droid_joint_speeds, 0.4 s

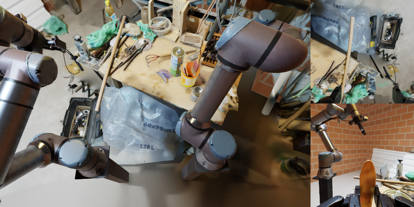R joints 51 -63 88 -36 -49 7, 482 -302 254, -17 98 -14, 99 17 1, 26. L joints 73 -126 112 -102 -82 -15, 372 371 426, 47 1 -88, 0 100 1, 87. Camera -177 -30 962, 47 -1 -89, -5 -100 -2

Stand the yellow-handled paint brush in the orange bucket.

[0.00, 0.05, 0.05, -0.09, 0.00, 0.00, 1.00, 0.00, 0.00, 0.00, 0.00, 0.00, 0.00, 0.00]
